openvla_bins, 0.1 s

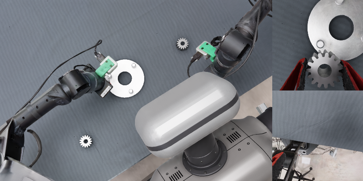R 251 -49 1064, 2 26 97, 74 -66 16, 98. L -111 -35 1154, 24 -9 97, 72 68 -12, 42. Camera 1208, 0 -15 -99

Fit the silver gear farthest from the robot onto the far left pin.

128 128 128 128 128 128 254 128 128 128 128 128 128 72
